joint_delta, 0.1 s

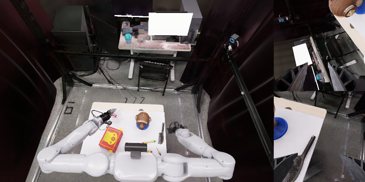R joints -67 -4 24 -116 82 15 -19, 368 -308 202, 57 13 -81, 26 -97 3, 78. L joints -8 0 39 -119 32 -3 9, 437 198 378, 74 -60 -32, -11 36 -92, 36. Camera -105 -16 1518, 54 3 -84, 4 -100 -1

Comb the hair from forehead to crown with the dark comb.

R502488502506512511491460 L500500500500500500500499
